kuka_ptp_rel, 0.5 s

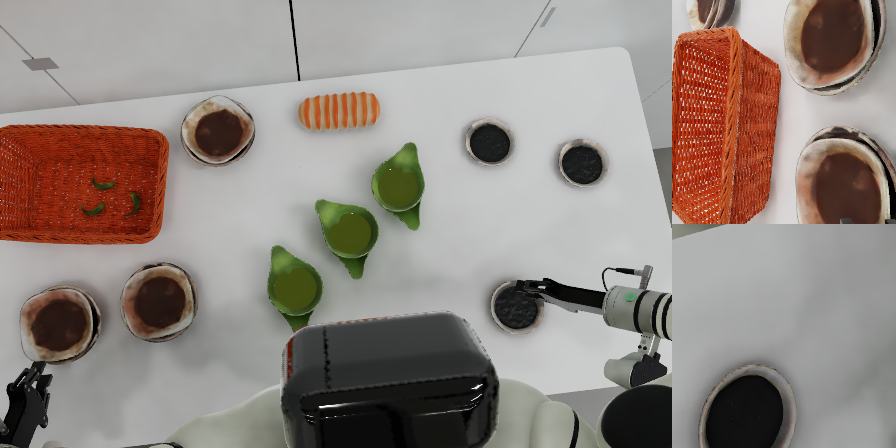R joints 41 52 -46 94 -112 -54 -107, 168 -292 106, 30 56 -78, 34 70 63, 22. L joints 40 -56 -30 -89 -58 -43 -90, 115 445 116, 73 0 -68, -68 -1 -73, 22. Camera 98 12 1032, 21 -2 -98, -10 -99 0

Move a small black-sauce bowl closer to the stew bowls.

R: PTP_REL {A1 -10.67, A2 4.53, A3 -0.28, A4 -13.72, A5 -1.17, A6 -7.16, A7 2.55}
